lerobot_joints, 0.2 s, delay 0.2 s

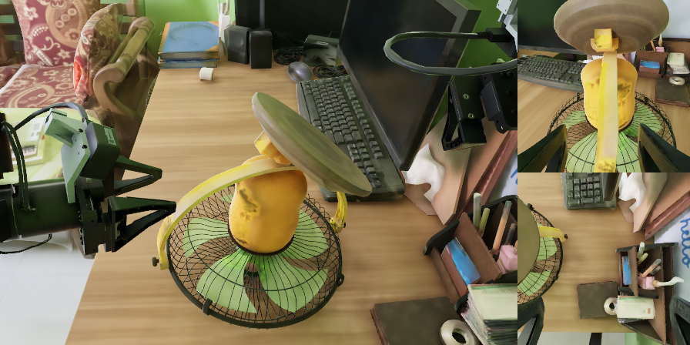R joints -13 78 98 -84 -7 -11, 277 -271 305, 45 2 -89, 1 -100 -2, 98. L joints 7 63 41 -15 67 39, 279 107 237, 42 -87 -24, -91 -42 -8, 56. Camera -53 -11 560, 74 -1 -67, -2 -100 -1
{"right_j1.pos": -13.1, "right_j2.pos": 78.1, "right_j3.pos": 98.4, "right_j4.pos": -84.3, "right_j5.pos": -7.0, "right_j6.pos": -11.3, "right_grip.pos": 100, "left_j1.pos": 6.9, "left_j2.pos": 62.9, "left_j3.pos": 41.2, "left_j4.pos": -14.9, "left_j5.pos": 66.9, "left_j6.pos": 39.2, "left_grip.pos": 57}

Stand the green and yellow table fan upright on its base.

{"right_j1.pos": -13.1, "right_j2.pos": 78.1, "right_j3.pos": 98.4, "right_j4.pos": -84.3, "right_j5.pos": -7.0, "right_j6.pos": -11.3, "right_grip.pos": 100, "left_j1.pos": 6.7, "left_j2.pos": 62.8, "left_j3.pos": 41.9, "left_j4.pos": -15.2, "left_j5.pos": 67.2, "left_j6.pos": 39.6, "left_grip.pos": 57}
